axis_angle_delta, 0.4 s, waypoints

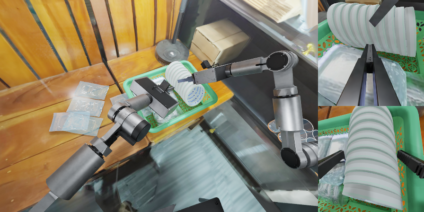R 633 -218 80, 51 40 -76, 31 -91 -27, 92. L 610 -139 60, 47 -73 -50, -84 -54 -1, 0. Camera 286 68 559, 44 -23 -87, -26 -96 12

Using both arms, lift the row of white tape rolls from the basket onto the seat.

right position: -0.1 0.6 -0.3; rotation: 0.69 0.72 -0.02 0.7
left position: 0.1 -1.0 -0.1; rotation: -0.55 -0.80 0.23 0.4
